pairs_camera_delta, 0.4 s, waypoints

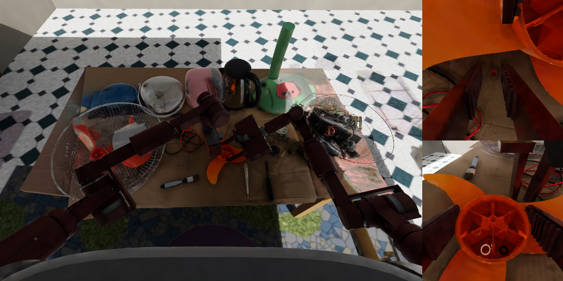R 63 45 813, -82 48 30, -29 -81 51, 67. L -2 33 846, 5 51 86, 30 81 -50, 19. Base. Head 0 58. Camera 754, 0 -53 -85

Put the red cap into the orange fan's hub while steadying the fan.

R: position x=+0 y=+0 z=+0 grip=-6 | L: position x=+0 y=+3 z=+2 rotation rx=-0.1 ry=+0.1 rz=+0.2 grip=-2 | base forward=+0 left=+0 turn_left=+0.0 | head pan=+0.0 tilt=-0.1
